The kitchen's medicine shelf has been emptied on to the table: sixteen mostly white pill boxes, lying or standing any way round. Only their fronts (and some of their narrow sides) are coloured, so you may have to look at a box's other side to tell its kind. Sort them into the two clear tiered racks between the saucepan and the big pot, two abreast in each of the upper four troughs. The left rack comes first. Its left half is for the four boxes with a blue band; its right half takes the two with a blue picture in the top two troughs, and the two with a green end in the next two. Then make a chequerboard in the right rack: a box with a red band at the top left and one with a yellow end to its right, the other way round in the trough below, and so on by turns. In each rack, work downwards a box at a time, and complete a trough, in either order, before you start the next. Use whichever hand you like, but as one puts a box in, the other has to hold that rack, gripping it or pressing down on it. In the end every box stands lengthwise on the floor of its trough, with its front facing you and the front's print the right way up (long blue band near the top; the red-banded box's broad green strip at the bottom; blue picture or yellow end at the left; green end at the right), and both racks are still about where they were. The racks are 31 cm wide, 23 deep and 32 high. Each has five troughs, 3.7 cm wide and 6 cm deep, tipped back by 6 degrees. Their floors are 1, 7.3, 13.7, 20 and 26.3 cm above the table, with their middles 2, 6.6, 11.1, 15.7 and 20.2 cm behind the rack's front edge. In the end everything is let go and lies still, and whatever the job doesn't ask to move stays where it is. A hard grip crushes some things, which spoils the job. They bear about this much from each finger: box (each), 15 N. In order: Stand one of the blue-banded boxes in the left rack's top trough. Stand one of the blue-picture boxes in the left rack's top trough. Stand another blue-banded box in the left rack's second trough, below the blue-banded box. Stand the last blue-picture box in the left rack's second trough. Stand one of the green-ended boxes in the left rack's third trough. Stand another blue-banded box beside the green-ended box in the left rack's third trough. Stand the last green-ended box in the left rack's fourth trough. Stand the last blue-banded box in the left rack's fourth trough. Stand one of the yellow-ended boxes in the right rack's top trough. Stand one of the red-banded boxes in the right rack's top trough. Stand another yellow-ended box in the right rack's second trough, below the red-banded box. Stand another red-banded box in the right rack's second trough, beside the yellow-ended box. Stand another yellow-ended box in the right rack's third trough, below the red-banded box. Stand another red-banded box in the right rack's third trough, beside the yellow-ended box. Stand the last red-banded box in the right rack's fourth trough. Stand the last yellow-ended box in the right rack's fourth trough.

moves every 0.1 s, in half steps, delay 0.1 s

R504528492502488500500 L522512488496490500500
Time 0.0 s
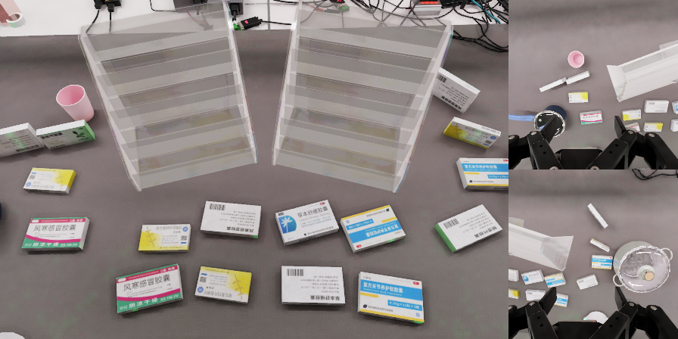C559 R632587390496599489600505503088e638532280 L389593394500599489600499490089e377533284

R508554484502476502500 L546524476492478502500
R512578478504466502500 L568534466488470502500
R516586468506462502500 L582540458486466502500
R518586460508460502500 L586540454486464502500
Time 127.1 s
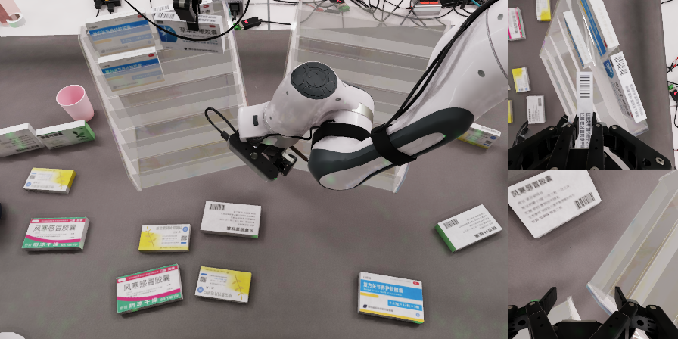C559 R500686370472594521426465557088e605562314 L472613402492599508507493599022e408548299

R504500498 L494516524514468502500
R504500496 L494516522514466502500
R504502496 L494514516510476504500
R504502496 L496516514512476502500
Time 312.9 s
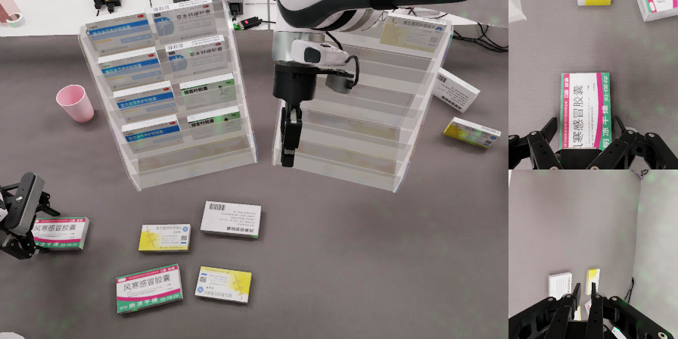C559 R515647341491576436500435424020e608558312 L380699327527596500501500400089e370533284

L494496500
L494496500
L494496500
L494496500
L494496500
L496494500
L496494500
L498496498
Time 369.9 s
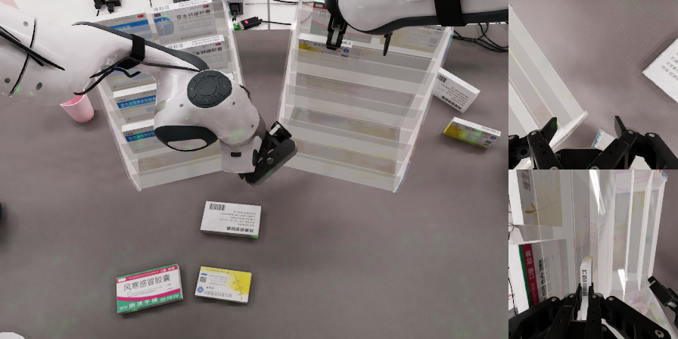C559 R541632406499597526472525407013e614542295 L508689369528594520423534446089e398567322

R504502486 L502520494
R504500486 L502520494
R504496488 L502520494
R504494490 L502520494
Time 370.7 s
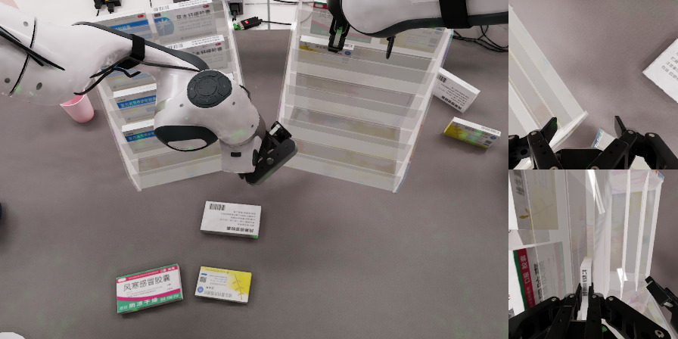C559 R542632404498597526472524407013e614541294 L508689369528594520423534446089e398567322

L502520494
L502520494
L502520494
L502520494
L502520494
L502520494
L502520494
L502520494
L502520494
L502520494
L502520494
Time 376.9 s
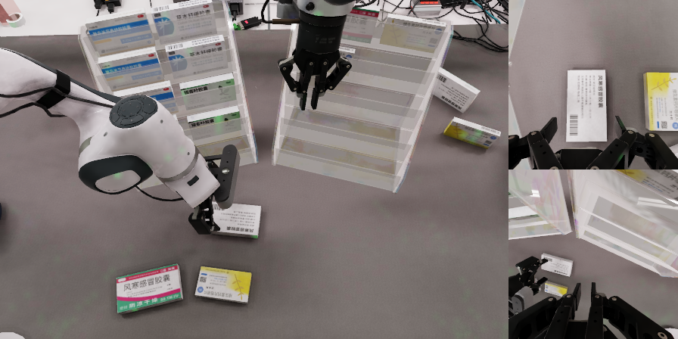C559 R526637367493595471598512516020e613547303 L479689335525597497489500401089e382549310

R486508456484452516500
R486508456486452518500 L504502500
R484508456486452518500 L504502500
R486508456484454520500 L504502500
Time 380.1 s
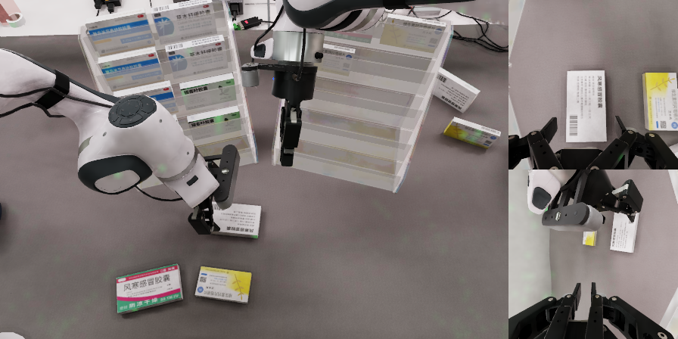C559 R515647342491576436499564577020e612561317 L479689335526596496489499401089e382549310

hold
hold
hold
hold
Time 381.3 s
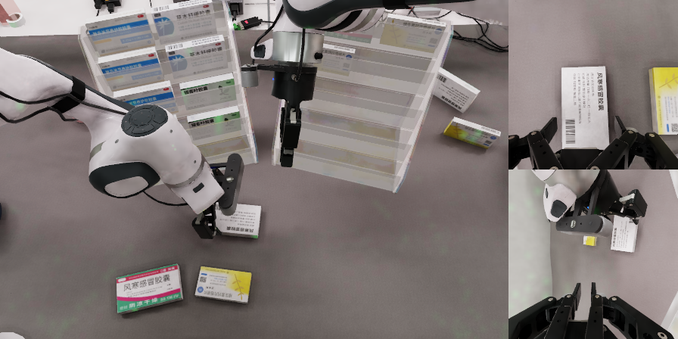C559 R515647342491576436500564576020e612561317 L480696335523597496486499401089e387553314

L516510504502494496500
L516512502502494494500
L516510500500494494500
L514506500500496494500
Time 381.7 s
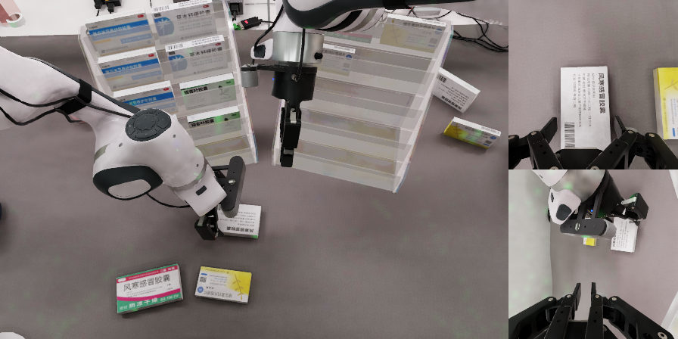C559 R515647342491576436500564576020e612561317 L480699335524597497487500401089e389554314

L512502500500496496500
L512498502500496496500
L510494502502494496500
L510494502502494496500
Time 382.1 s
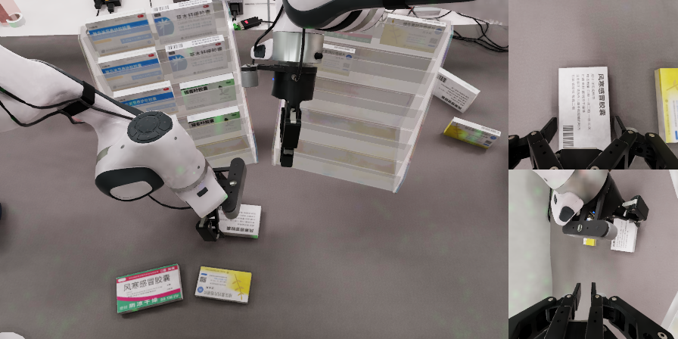C559 R515647342491576436500564576020e612561317 L481700335524597496487499401089e389555315

L510494502502494496500
L506494502
L504494502
L500496502
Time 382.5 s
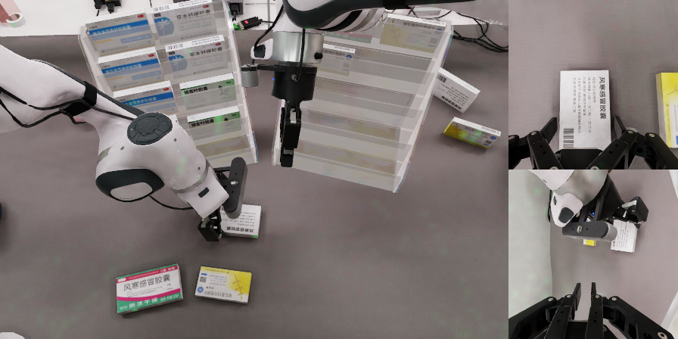C559 R515647342491576436500564576020e612561317 L482699335525597497489500401089e390555315

L498496502
L498498502
L498498500
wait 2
L498496500
L496496500
L496496500
L496498500
L496498500
hold
L496500498
L496500498
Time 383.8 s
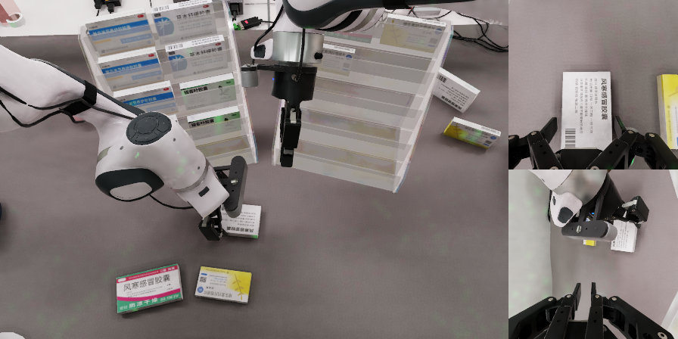C559 R515647342491576436500564576020e612561317 L482699336526597498489501401089e390555315

L496500496
L496500496
L496500498
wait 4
L500500500498500500486
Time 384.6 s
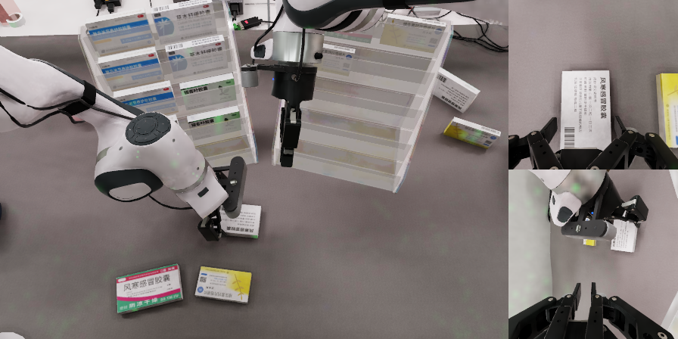C559 R515647342491576436500564576020e612561317 L482699335526597498489501401089e390554315

L500500500498500500486
L500500500498500500488
hold
hold
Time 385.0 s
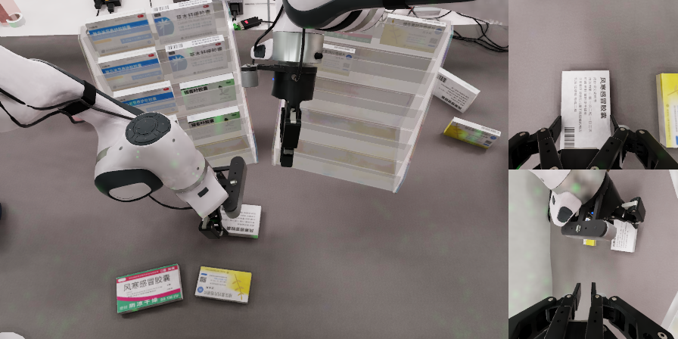C559 R515647342491576436500564576020e612561317 L482699336526597498489501401075e390554315

hold
hold
hold
L502502496
L502502496
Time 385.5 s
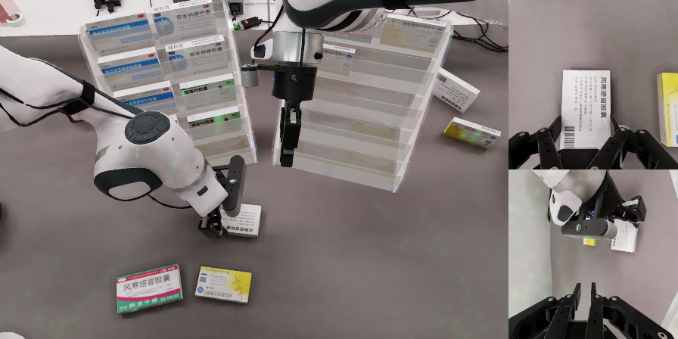C559 R515647342491576436500564576020e612561317 L482698336525597498489500401075e389554315

L502504496
L502504498
L502504498
L502504498
L502504498
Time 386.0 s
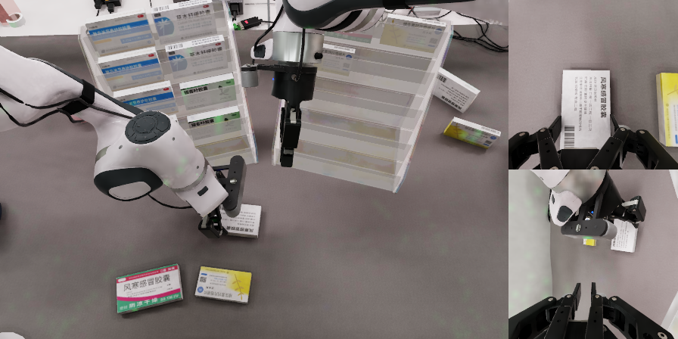C559 R515647342491576436500564576020e612561317 L482698336525597497489500401075e389554315

L502504498
L502502498
hold
hold
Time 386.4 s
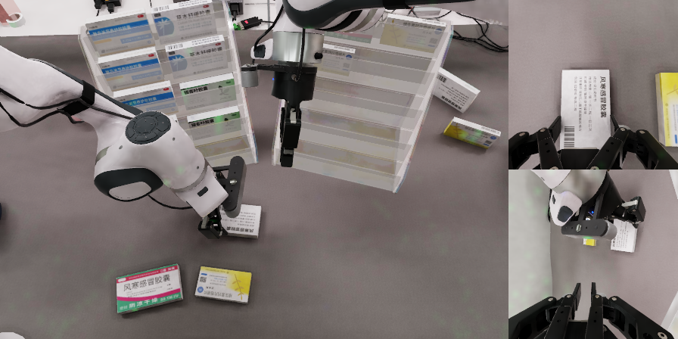C559 R515647342491576436500564576020e612561317 L482699335525597497489500401075e389555315

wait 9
L502500502500500500506
L502500502500500500506
L502500502500500500505
hold
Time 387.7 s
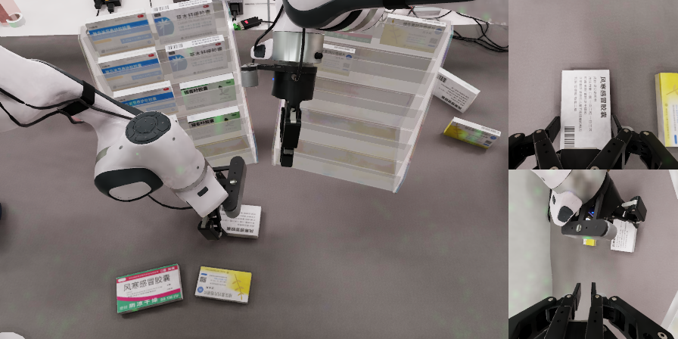C559 R515647342491576436500564576020e612561317 L482699335525597497489500401081e389555315

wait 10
L500500500502500500494
L500500500502500500494
L500500500502500500494
hold
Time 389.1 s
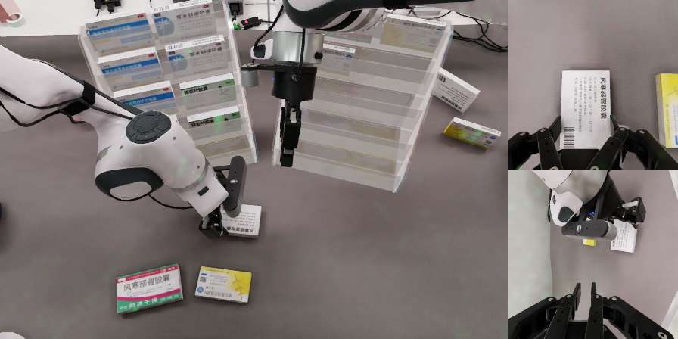C559 R515647342491576436500564576020e612561317 L482699335526597497489500401075e389555315

hold
hold
hold
hold
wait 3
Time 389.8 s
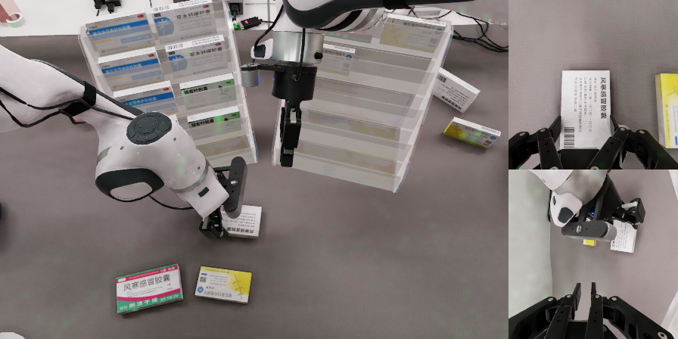C559 R515647342491576436500564576020e612561317 L482699335526597497489500401075e390555315

hold
L498498502
L498496502
L498496502
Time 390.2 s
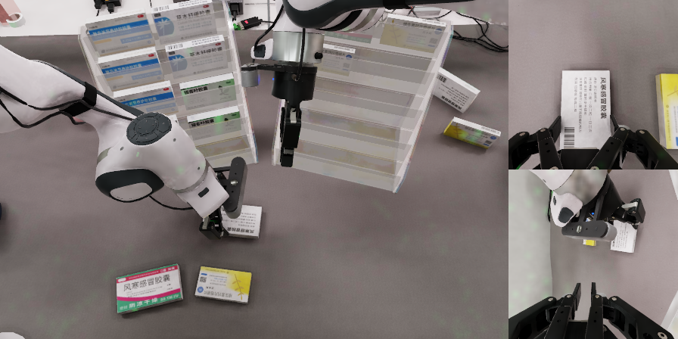C559 R515647342491576436500564576020e612561317 L482699335526597497489500401075e390555315

L498496502
L498498502
hold
hold
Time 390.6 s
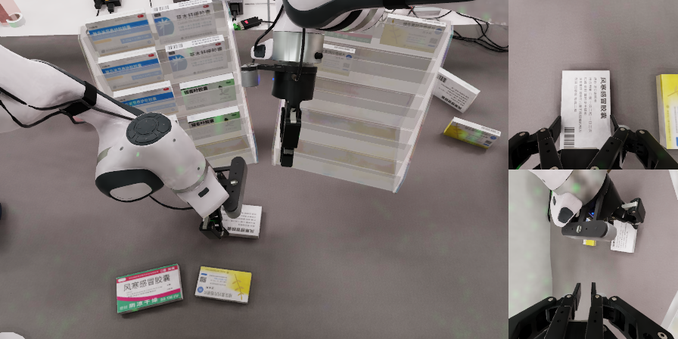C559 R515647342491576436500564576020e612561317 L482699335526597497489500401075e390555315

R500502500500500500530 L498476500
R500500500500500500530 L498452498
R500500500500500500529 L506426496512500500500
R500500500500500500516 L508408494524496500500
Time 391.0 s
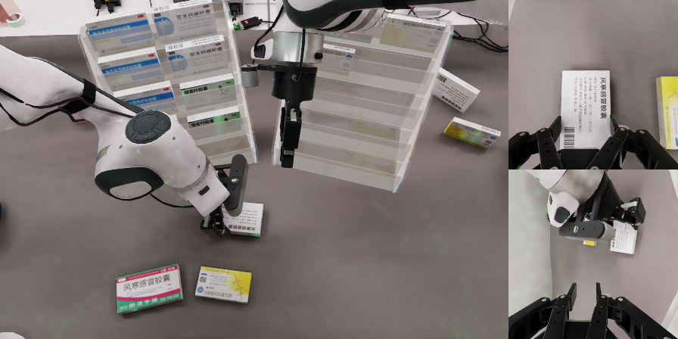C559 R515647342491576436500564576046e612561317 L484695336528596499489503401075e391552311

L514406486536494500500
L526404480546494500500
L524420480540496500500
L538424482540496500500
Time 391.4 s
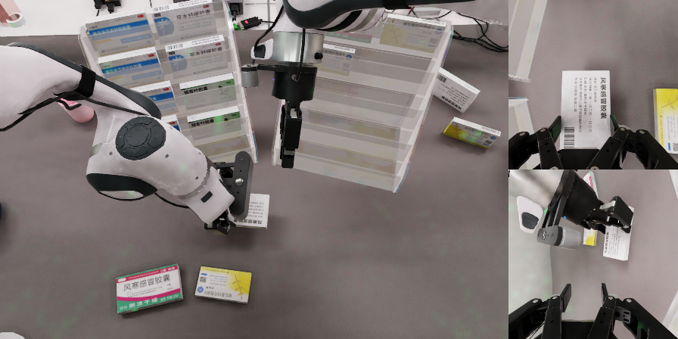C559 R515647342491576436500564576050e612561317 L489683335528594518491522403075e395543298

L546432486540496498500
L536454494532494500500
L546460500536492500500
L556460504542492502500
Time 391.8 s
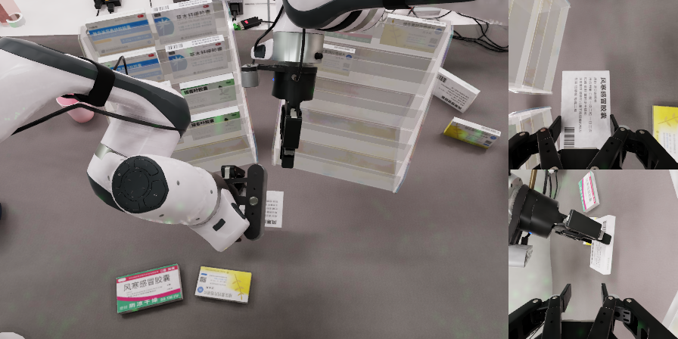C559 R515647342491576436500564576050e612561317 L496672331530588537494540409075e400537284

L544474506532494502500
L550466508536494502500
L550458512540494502500
L538466514532494502500
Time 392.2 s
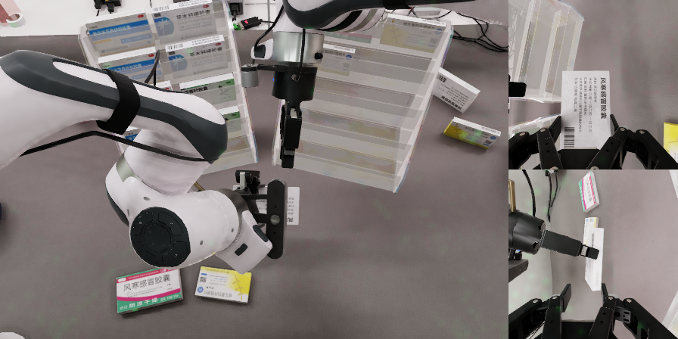C559 R515647342491576436500564576050e612561317 L503666331529580552497555416075e403537280

L534462516536494502500
L526462522542494502500
L514474522534494502500
L508480520522496504500
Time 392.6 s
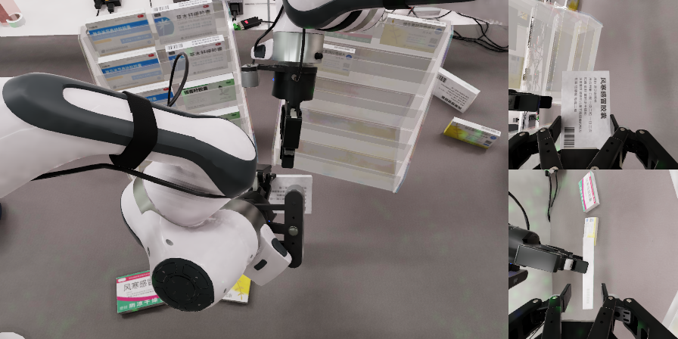C559 R515647342491576436500564576050e612561317 L509659333528568568500570429075e405536277

L502484524514498504500
L498486532510498504500
L496492526508498506500
L492496524504498506500
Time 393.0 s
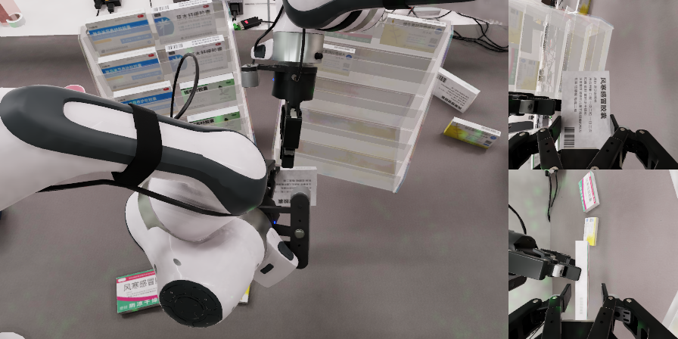C559 R515647342491576436500564576050e612561317 L510654335528562573502576435075e405536275

L492498522502498506500
L490498524502500506500
L490496526502500508500
L490496526500500508500
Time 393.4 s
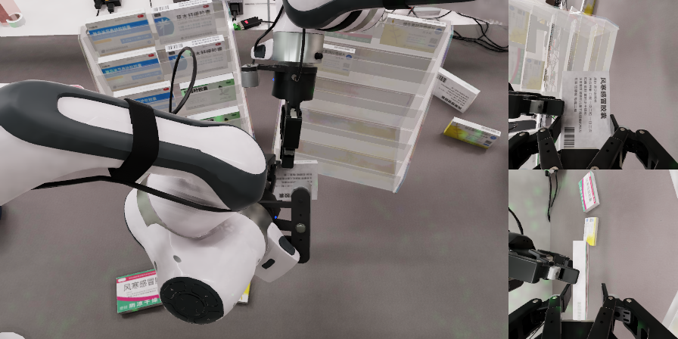C559 R515647342491576436500564576050e612561317 L510652337528561574503577436075e404536275

L492498524500502508500
L492504518498502508500
L492510512498502510500
L492514510498502510500
